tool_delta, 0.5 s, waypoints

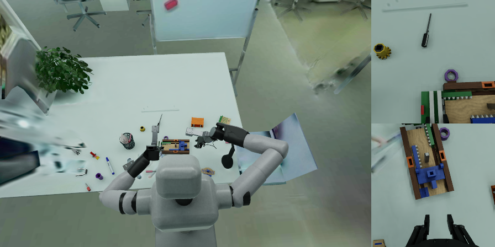R 72 1239 592, -40 90 19, 25 -9 96, 31. L -187 1296 585, 0 87 49, 100 0 -1, 24. Camera 1345, 0 86 52, 100 0 0

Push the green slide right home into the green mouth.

R500500500500499500501 L498518499500501500476
